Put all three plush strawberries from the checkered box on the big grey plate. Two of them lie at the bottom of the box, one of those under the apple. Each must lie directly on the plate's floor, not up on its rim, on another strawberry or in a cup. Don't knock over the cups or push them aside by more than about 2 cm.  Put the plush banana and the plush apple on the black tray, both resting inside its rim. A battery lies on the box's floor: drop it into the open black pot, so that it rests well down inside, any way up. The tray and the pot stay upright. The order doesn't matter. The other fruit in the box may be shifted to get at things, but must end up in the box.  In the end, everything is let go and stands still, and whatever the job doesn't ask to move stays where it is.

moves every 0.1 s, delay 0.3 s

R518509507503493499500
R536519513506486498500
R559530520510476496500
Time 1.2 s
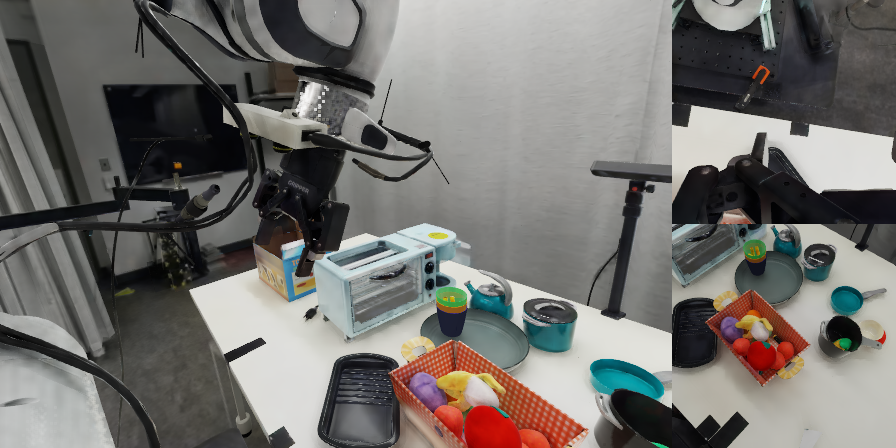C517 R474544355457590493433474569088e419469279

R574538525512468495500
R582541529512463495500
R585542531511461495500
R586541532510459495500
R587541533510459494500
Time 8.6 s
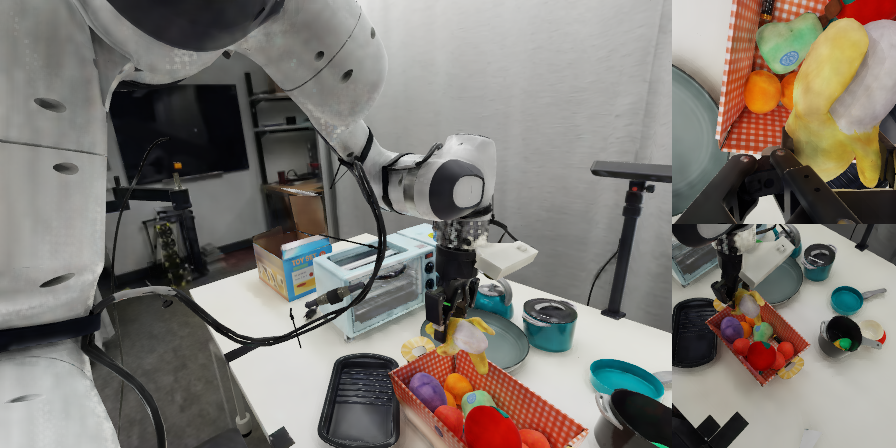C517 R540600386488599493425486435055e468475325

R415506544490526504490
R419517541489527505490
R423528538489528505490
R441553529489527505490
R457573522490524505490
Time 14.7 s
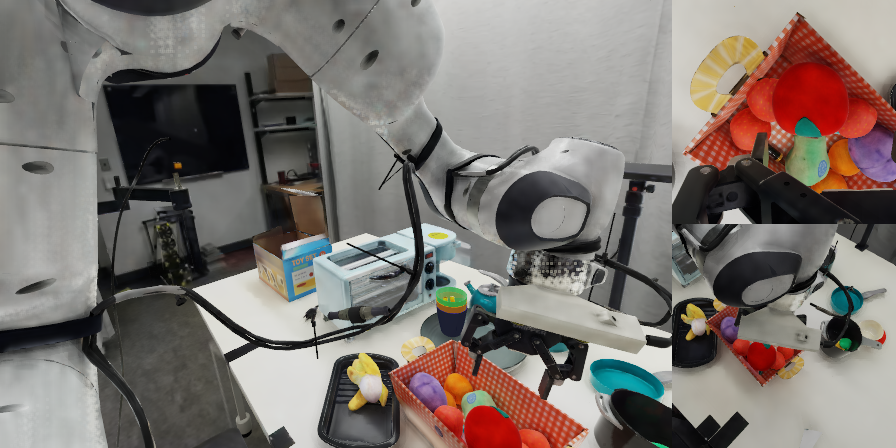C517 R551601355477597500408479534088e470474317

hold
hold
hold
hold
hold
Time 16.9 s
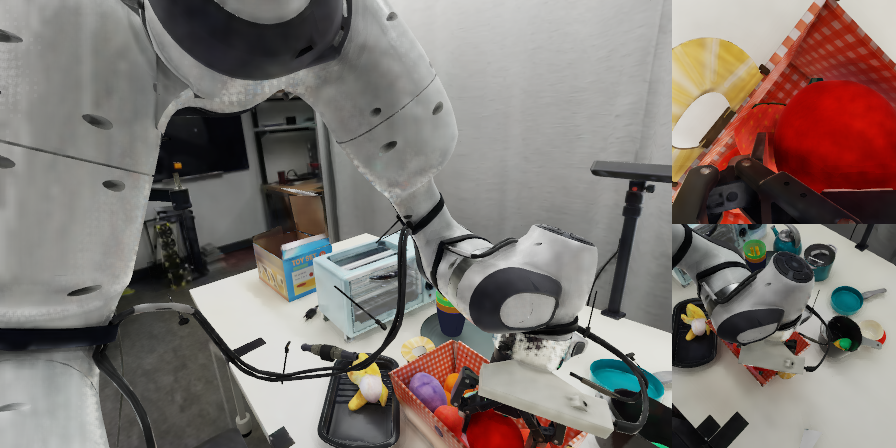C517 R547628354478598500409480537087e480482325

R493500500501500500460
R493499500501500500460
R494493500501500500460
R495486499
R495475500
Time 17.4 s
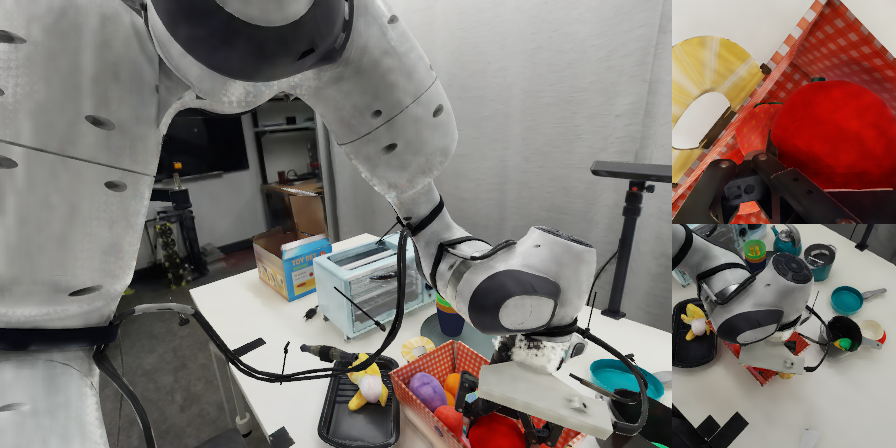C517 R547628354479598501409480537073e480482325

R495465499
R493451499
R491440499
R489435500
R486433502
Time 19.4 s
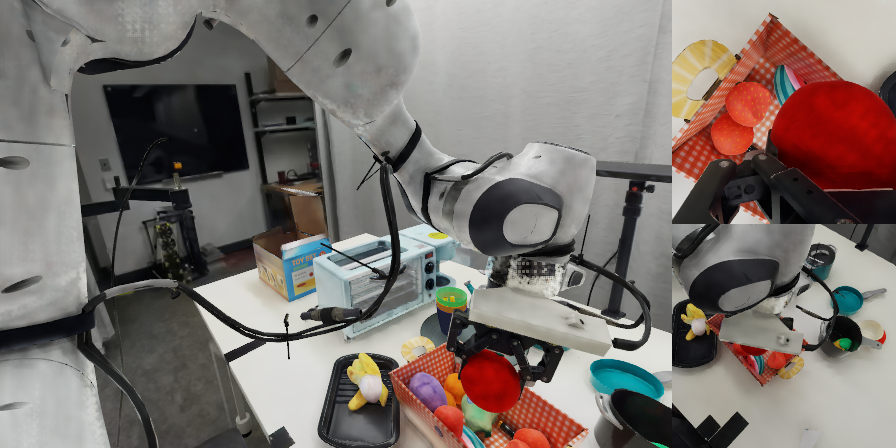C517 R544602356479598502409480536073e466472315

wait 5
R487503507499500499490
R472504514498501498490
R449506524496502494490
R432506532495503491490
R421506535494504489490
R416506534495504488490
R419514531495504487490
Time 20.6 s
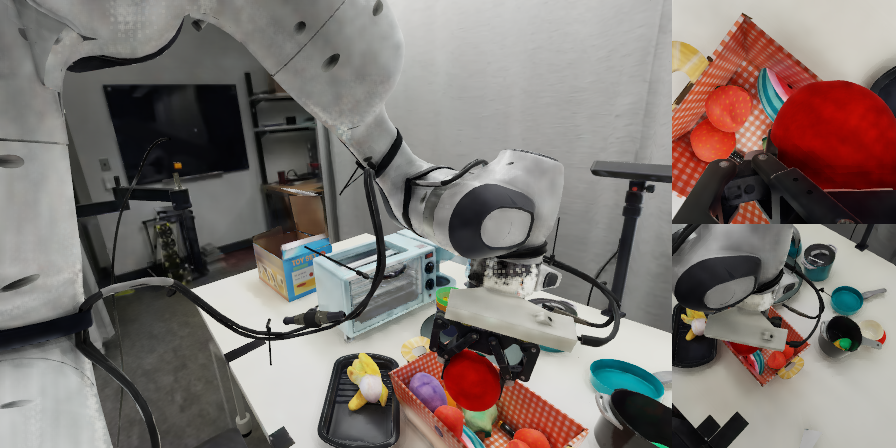C517 R536604360480598498409482538073e464471315

R424522528496505487490
R435539523497505489490
R445554521498504491490
R463562514499503494490
R478567511500502497490
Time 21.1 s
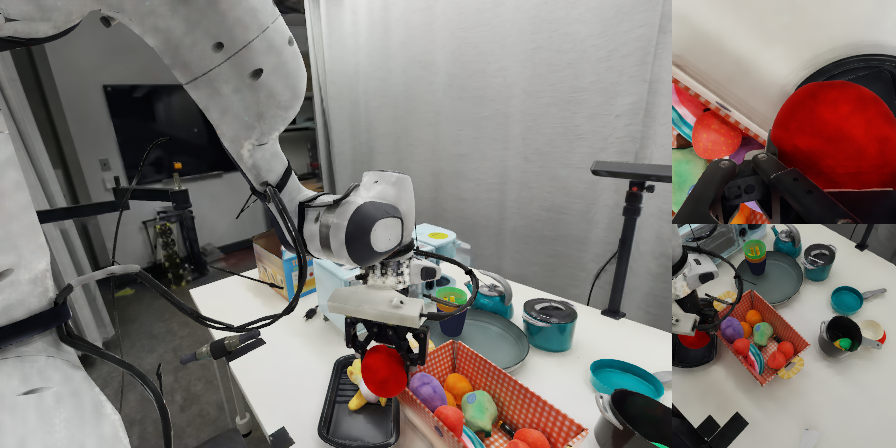C517 R509609373492599489409497542073e453467313

R491559508
R498551507
R502537507
R505528508
R507516508
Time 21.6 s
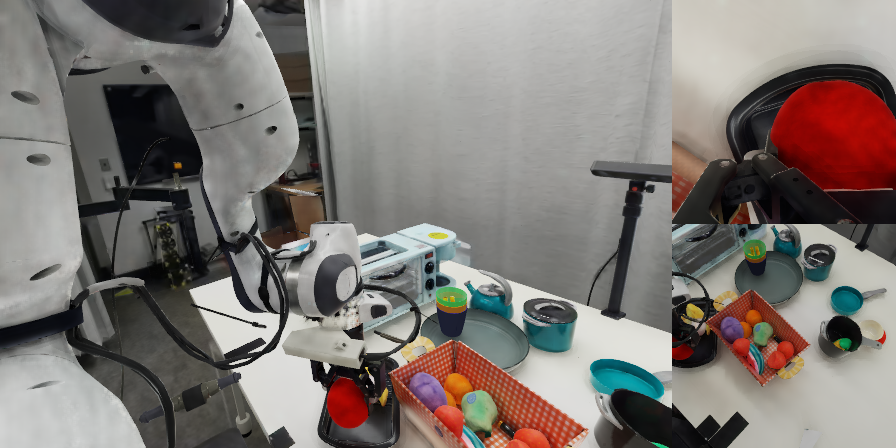C517 R492630377500599487411506545073e457472325

R507508506
R505504503500501499515
R505501502500501499515
R505501502500501499515
R504501502500501499509
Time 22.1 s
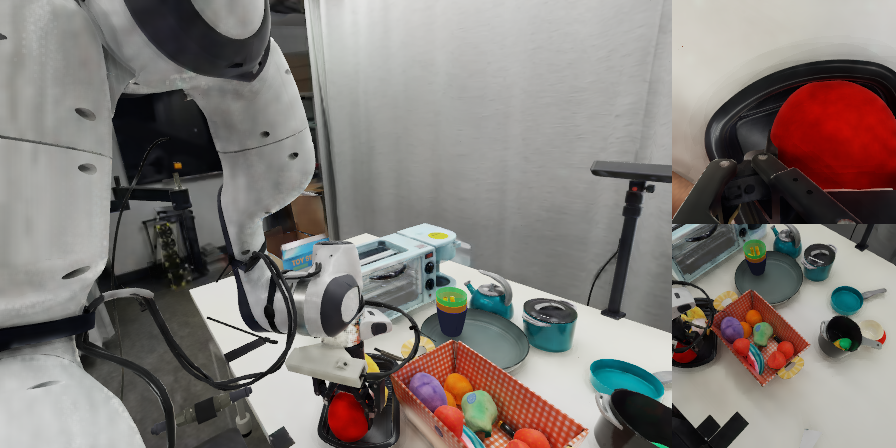C517 R491638379499599487411505545073e462476332

R504501502
R504501502
R504501502
R504501502
R504501502
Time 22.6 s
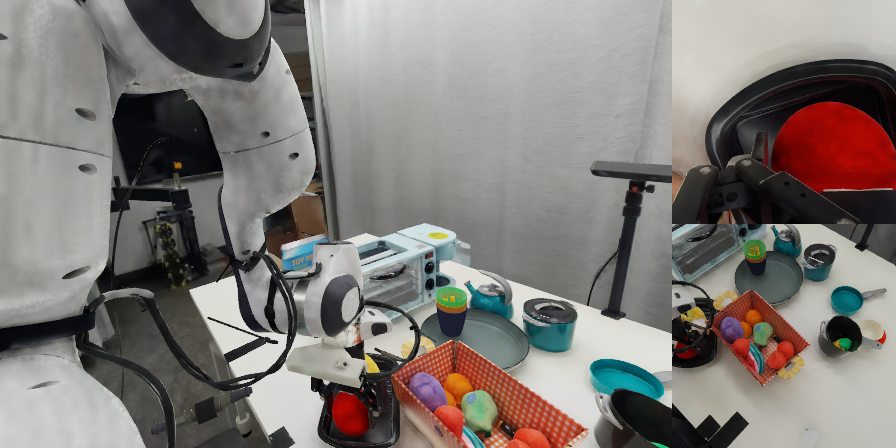C517 R491638379499599487411505545088e462476332

R503502502
R502502501
R501502501
hold
hold
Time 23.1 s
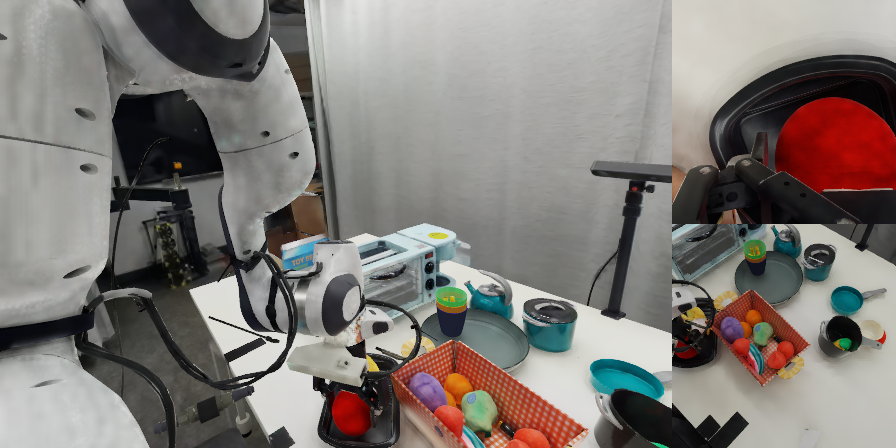C517 R492638379500599487411506546088e462476333

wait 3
R499488500
R499477501
R500455501
R500436499500501502500
R507420495502505507500
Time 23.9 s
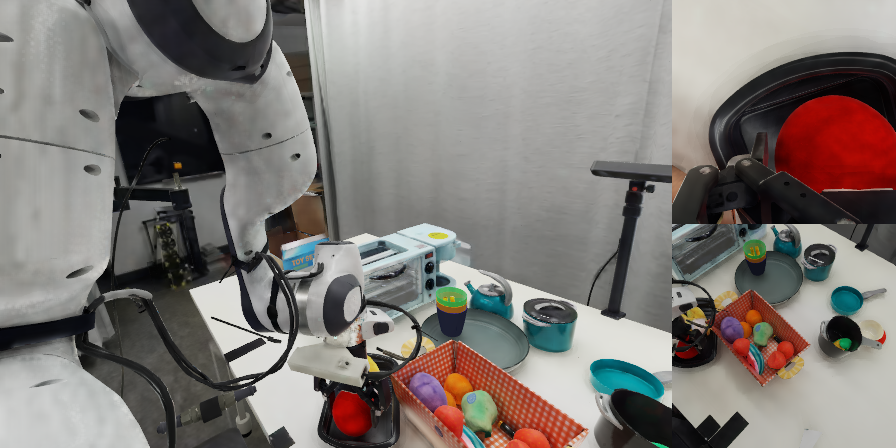C517 R493638379500599487411506546088e461476332

R513411491504508513500
R532420484506511517477
R547433478507513520477
R560457474506514522480
R567476474506515523490
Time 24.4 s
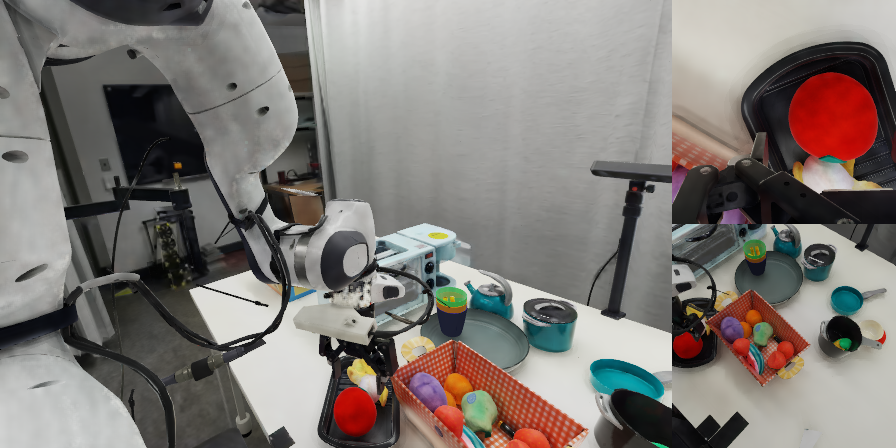C517 R498617380494599489415501552087e455470320

R571493478505514524500
R573504483504514525500
R568513489503511523500
R563518495503509521500
R548518501503506516500
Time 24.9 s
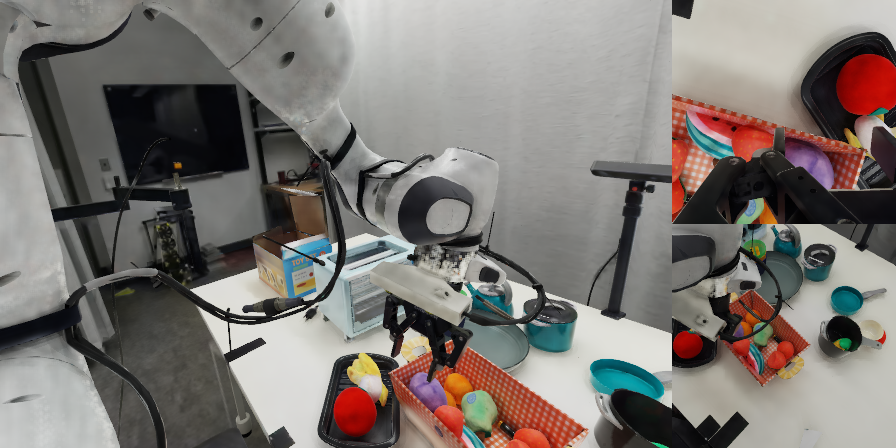C517 R522601368470595499430479569065e460470314

R535516505503503512500
R519509509504501508500
R508502511504500506500
R501496511505499505500
R498494509505499504500
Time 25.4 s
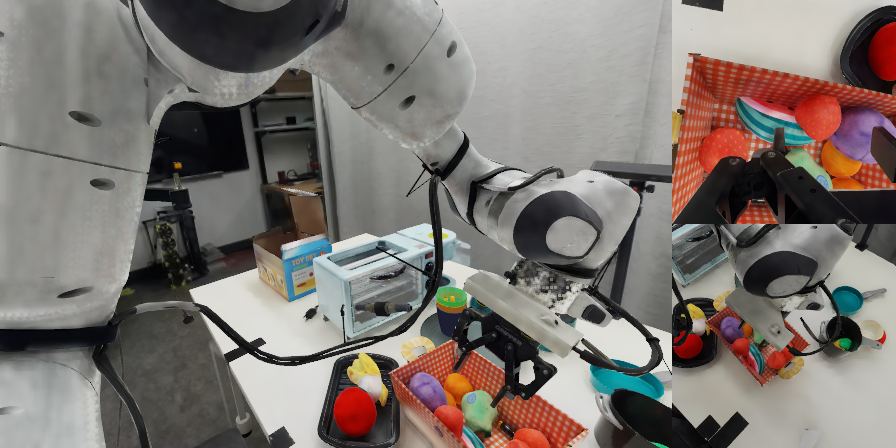C517 R543607362453588502444468577065e480481323

R497494508505500504500
R496495508505500504500
R497497506504500503500
R499499503503500502500
R499500502
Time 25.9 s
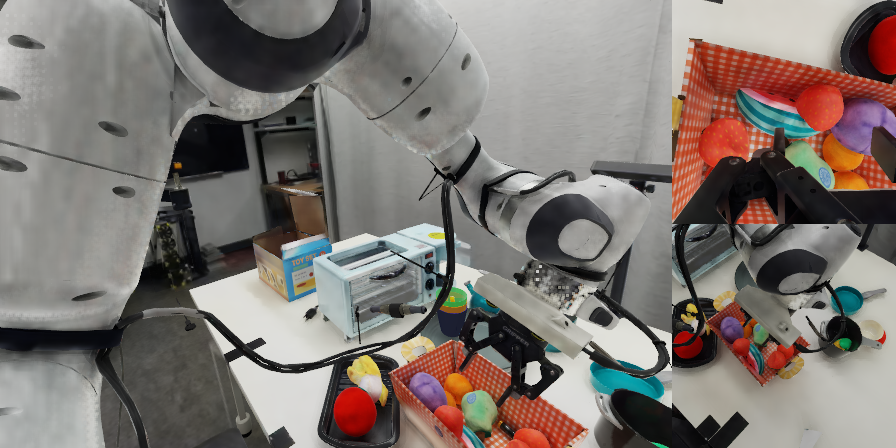C517 R544607364451587503445466576065e483484325

hold
hold
hold
hold
hold
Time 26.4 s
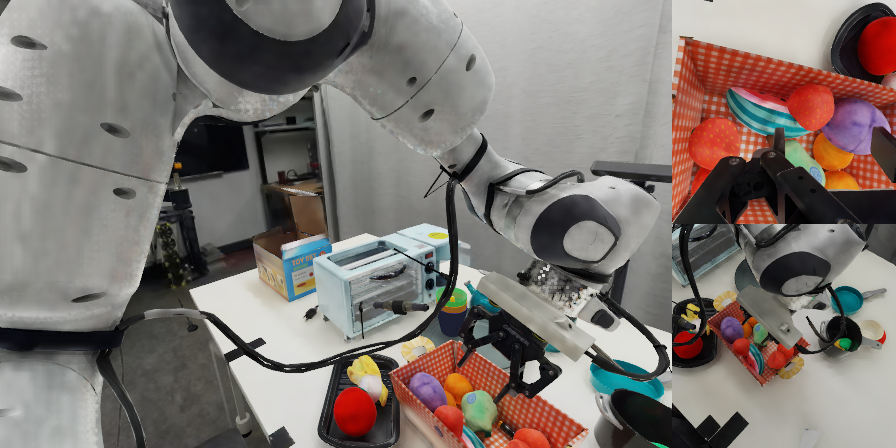C517 R544607364449586506446463575065e484484325

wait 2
R495510500
R489519501
R482532502501501499500
R478541503
R477542502
R478539501
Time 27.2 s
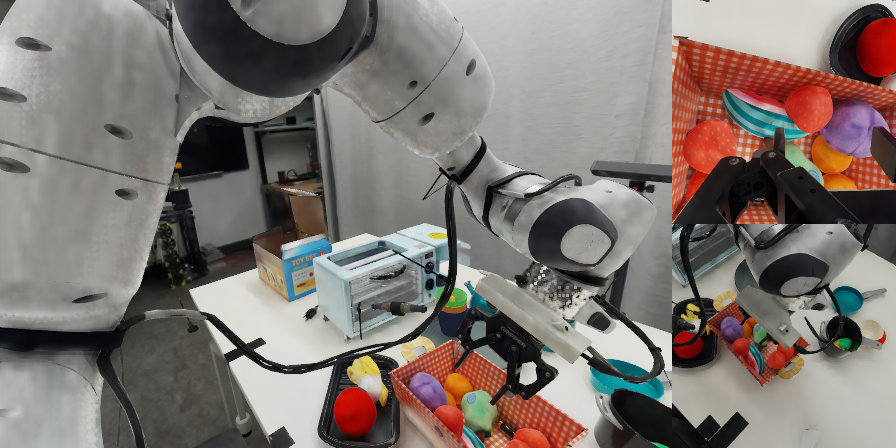C517 R542609365448585506446462575065e484485325

R481532501
R484527501501500497500
R487521501501500497500
R489518501500500497500
R491515500500500497500
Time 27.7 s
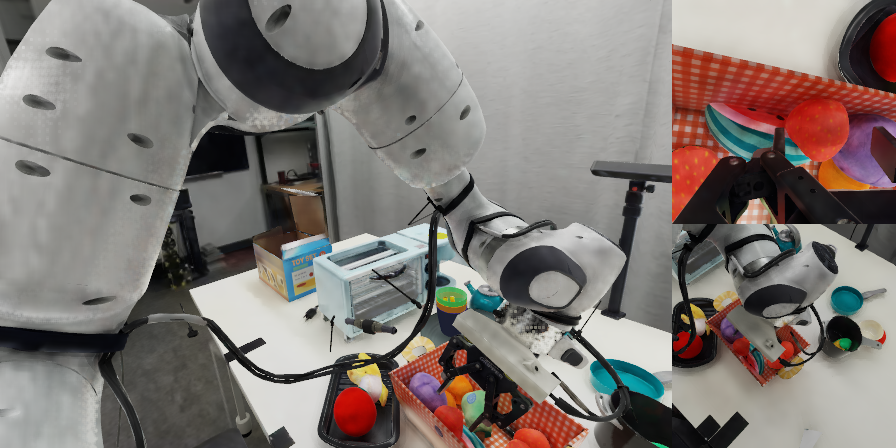C517 R535622366447585507447461575065e486487327

R492513500500500497500
R494509499500500497460
R496506498500500497460
R498504498500499497460
R498503497500499497460
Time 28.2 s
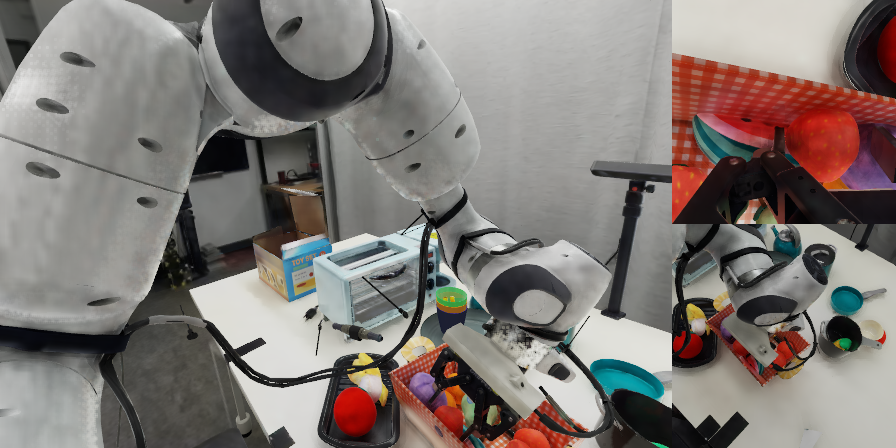C517 R532628367447585508448461576063e486488328

R498502497500499497460
R498502497500500497460
R500493497500500497460
R502484496
R507469497
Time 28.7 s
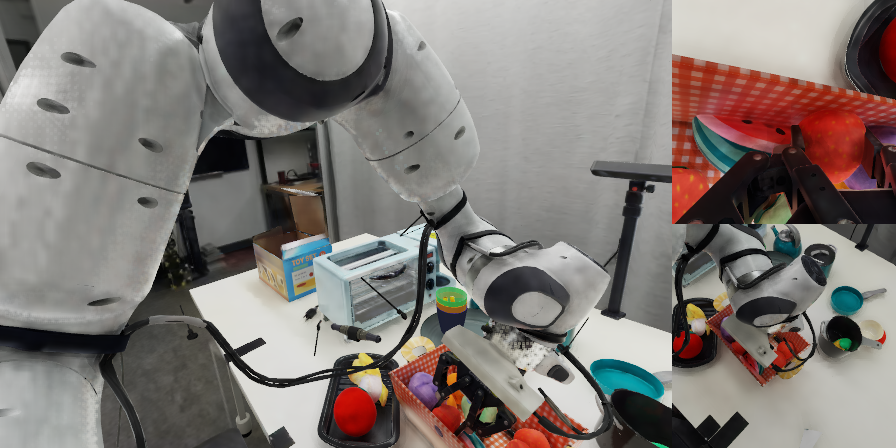C517 R532628367447585508448461576042e486488328

R510454497
R514440500
R517432503
R512449500497499498490
R506469497497499499490
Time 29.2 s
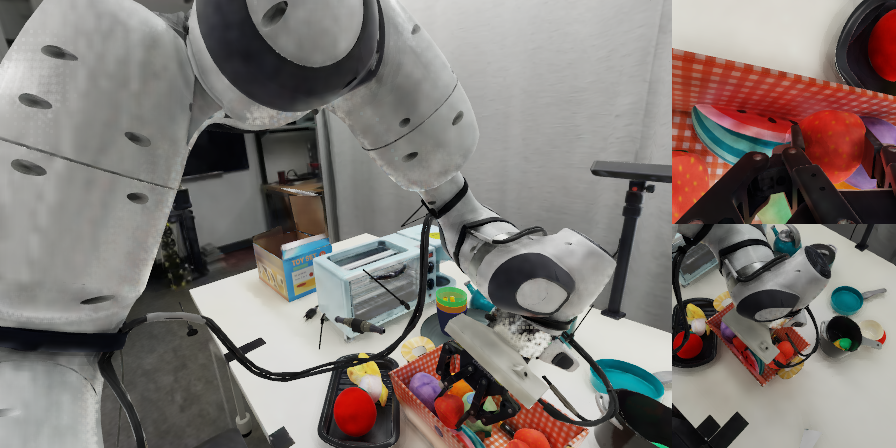C517 R534621368448585509447460575042e485486327

R500489493496500499490
R498499491496500500490
R498502490496500499490
R498502490496500499490
R498501492497500499490
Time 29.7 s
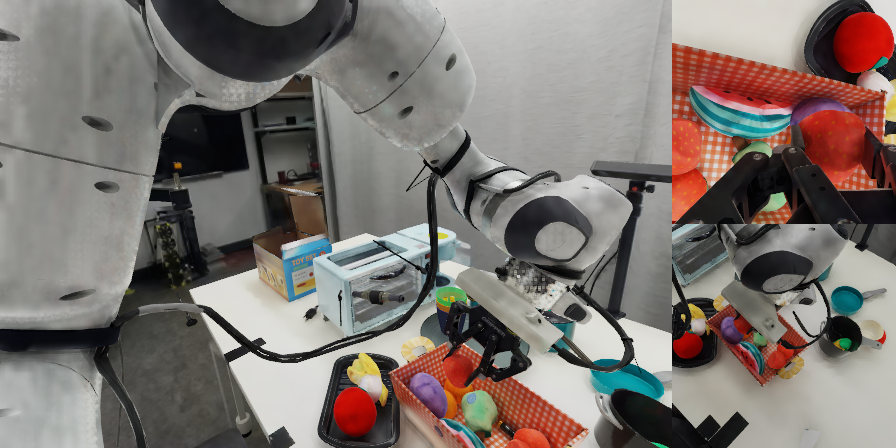C517 R538606371449585511447459574042e481482324

R498501496
R498500499
R498499500
hold
hold
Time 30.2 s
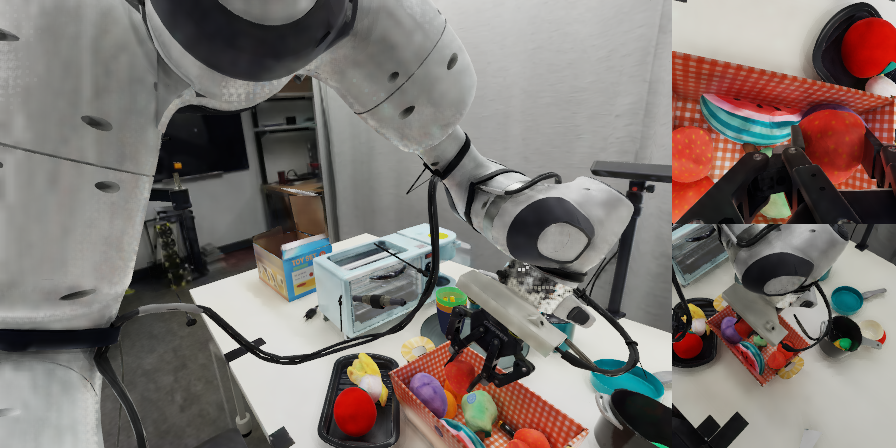C517 R538607368449586508447461575042e481482324

R501498500
R501498500
hold
hold
hold
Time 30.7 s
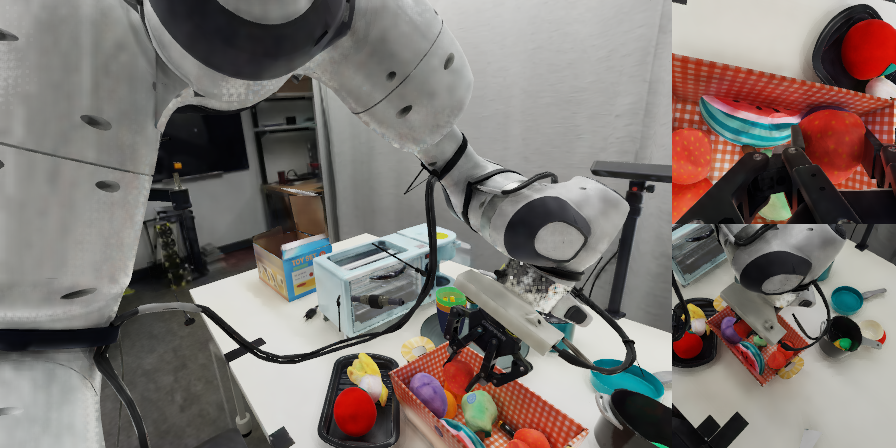C517 R538607369449586507446462575042e480482324

hold
hold
hold
hold
hold
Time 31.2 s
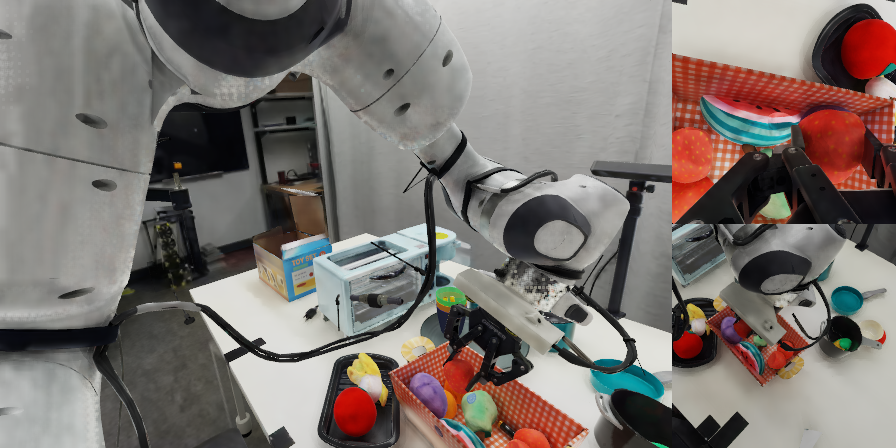C517 R538606368450586508446462575042e480481324

R506499516501497498490
R513498532501495495490
R523496557503489488490
R531495575504484482490
R536497586504480479490
R538499589503478478490
R540512587501478478490
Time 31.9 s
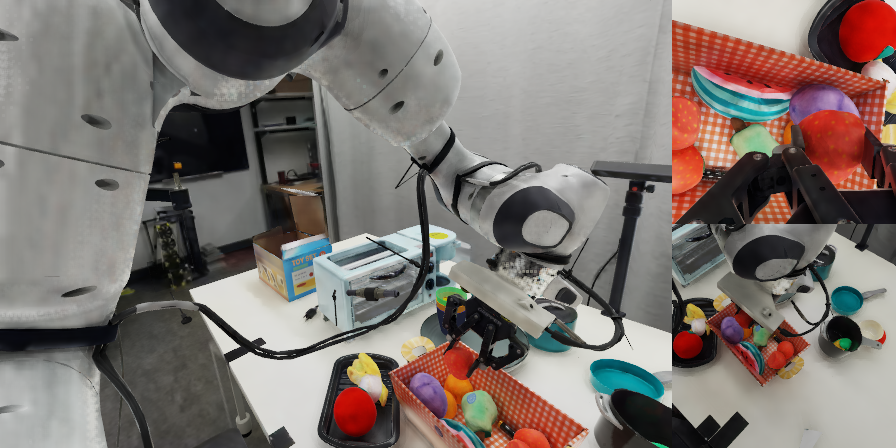C517 R541605377457590507439465571042e479482326

R542524584500478478490
R538550572498479480490
R534570561497480482490
R526582542497486488490
R520585527498491493490
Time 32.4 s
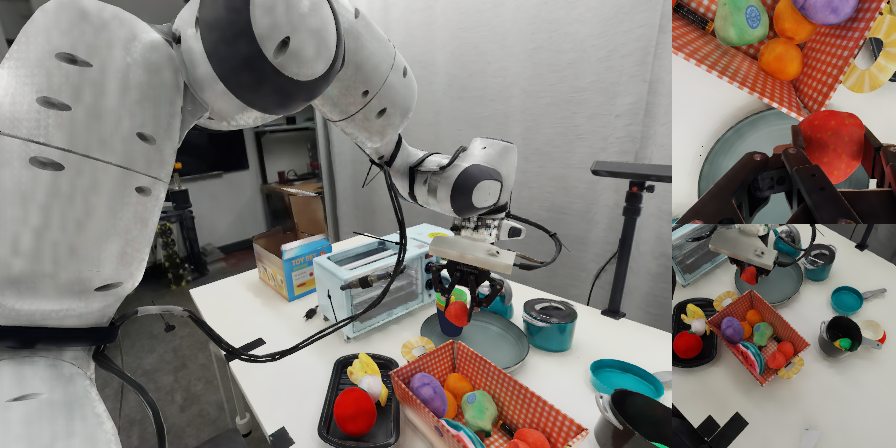C517 R552603409486599503414486548042e478488337

R517572515499495497490
R515557509
R512540507
R510529506
R508518504
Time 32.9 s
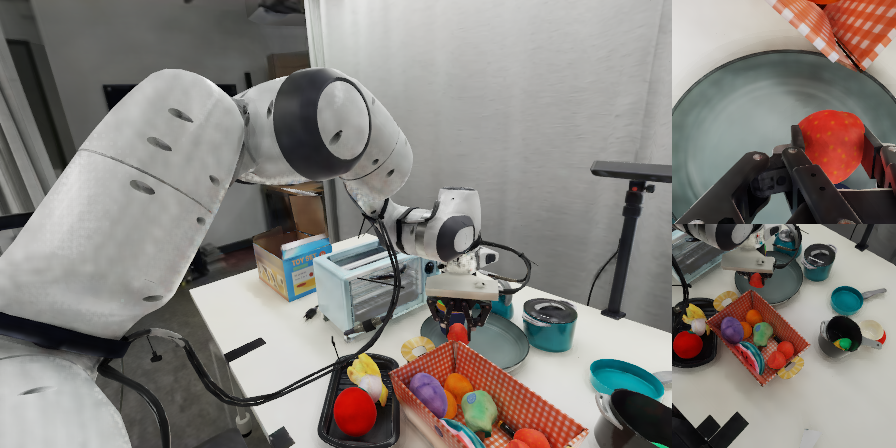C517 R557629422500600500407501536042e483503350

R507512503
R506508502500499502523
R505506501500499502523
R505507500500499502523
R504508499499499502516
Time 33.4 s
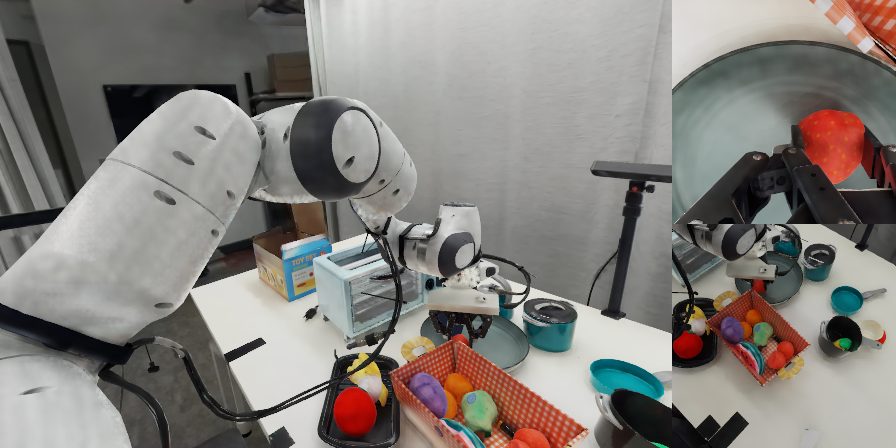C517 R558636423502600500407502536042e485508352

R503509499499499502507
R503509499
R503509498
R502508498
R501507499
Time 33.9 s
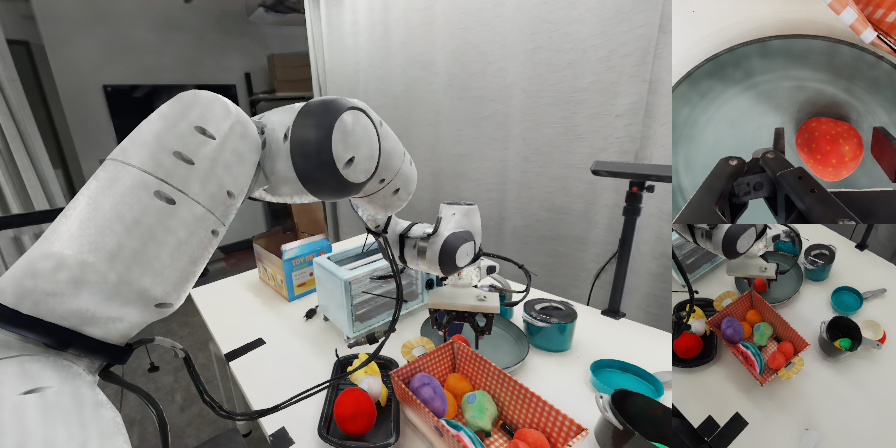C517 R559635424502600500407502536065e485509352

R500504500
R499501502
R499499502
R498498501
R499498500
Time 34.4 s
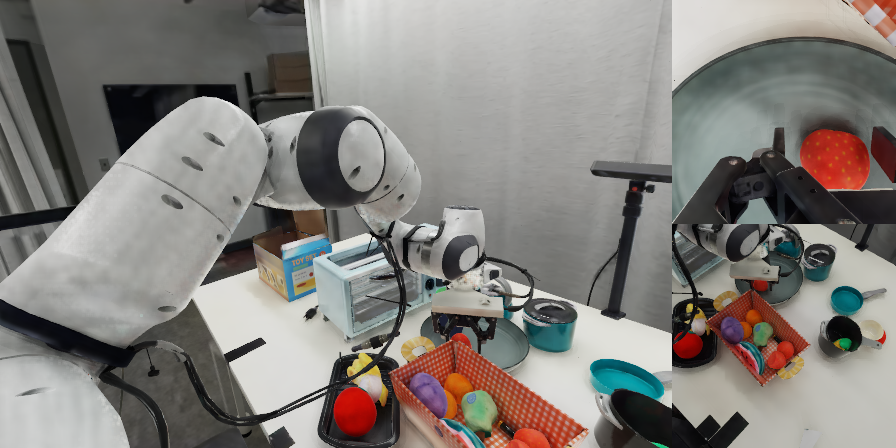C517 R560638423501600499406501535065e486511353

hold
R499499498
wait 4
R498487498
R498474497
R497450492499501500500
R497430487498502500500
R496420470494508497500
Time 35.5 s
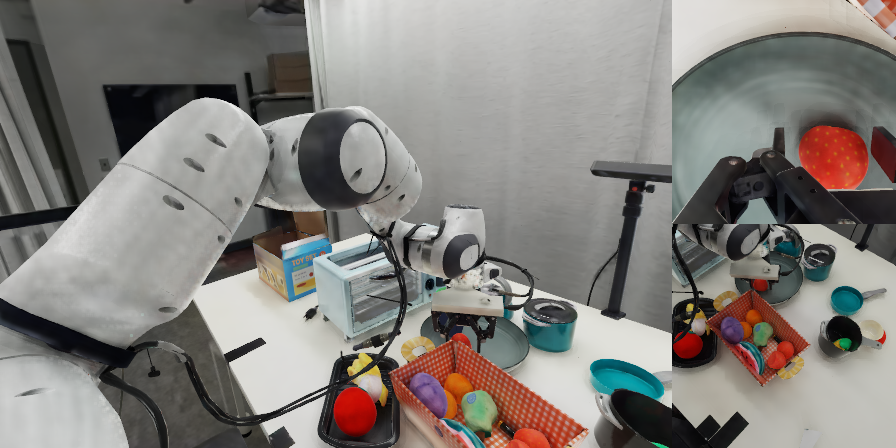C517 R560637424500600499406500535065e486510352

R496417454489514494500
R494437432486519491500
R492457418484522489500
R491482408484523488500
R491497403485523487500
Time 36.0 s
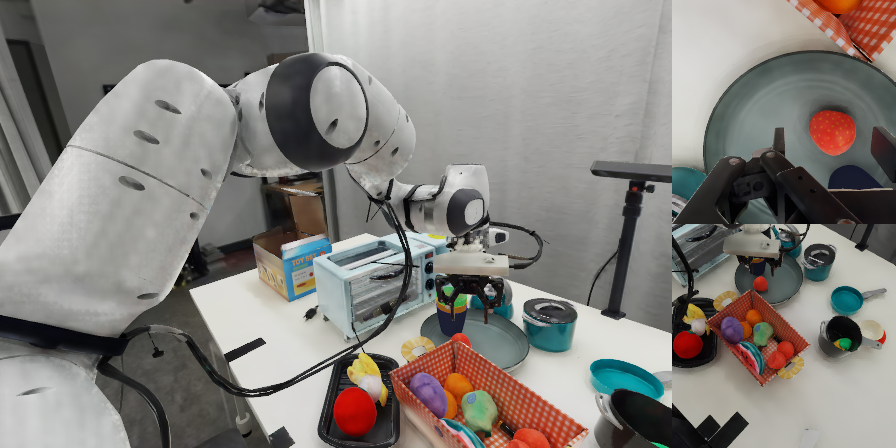C517 R562613417503600493409505541065e481498347

R490507410487520488500
R491511421490518488500
R492511442495513490500
R493509459498508492500
R495504479500505494500
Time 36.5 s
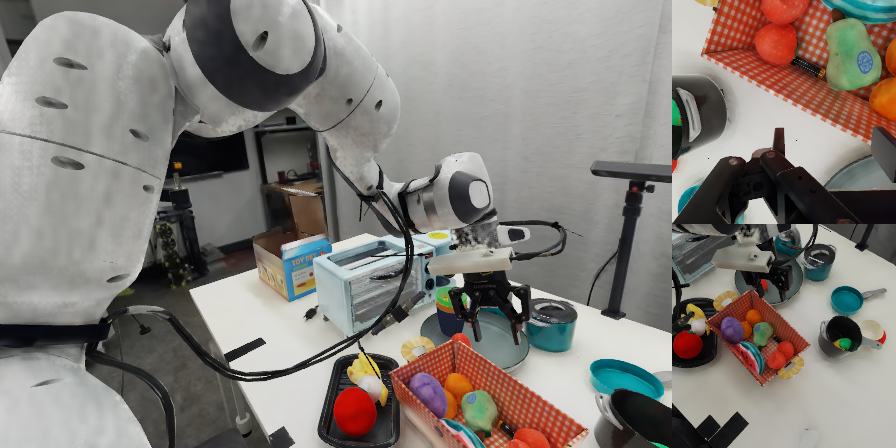C517 R563607384511594469424528559065e473486340

R496499492502503495500
R497496501502502496500
R498495503502501496500
R499495503502501496500
R500495502502501496500
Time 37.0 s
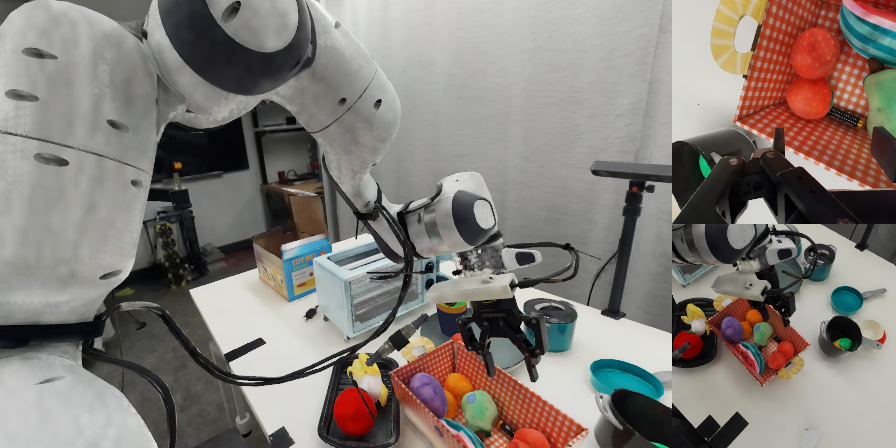C517 R562611370513592463431535563065e471483338

R500496501502501497500
R499497500
hold
hold
hold
